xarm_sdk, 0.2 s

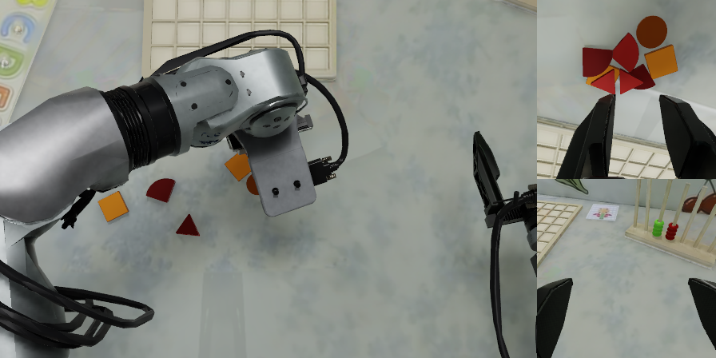R 275 -232 110, 93 19 -32, 20 -98 -1, 82. L 277 25 49, -4 6 -100, -35 93 7, 31. Camera 151 5 686, 13 1 -99, 3 -100 0
right.set_servo_cartesian([274.6, -232.3, 109.9, -178.4, -71.6, 9.7])
right.set_gripper_position(850)
left.set_servo_cartesian([276.5, 24.5, 49.1, 175.9, -1.0, -159.5])
left.set_gripper_position(323)

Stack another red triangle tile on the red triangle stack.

right.set_servo_cartesian([274.5, -232.4, 109.8, -178.3, -71.6, 9.6])
left.set_servo_cartesian([277.3, 22.5, 50.0, 176.6, -0.7, -159.8])
left.set_gripper_position(314)
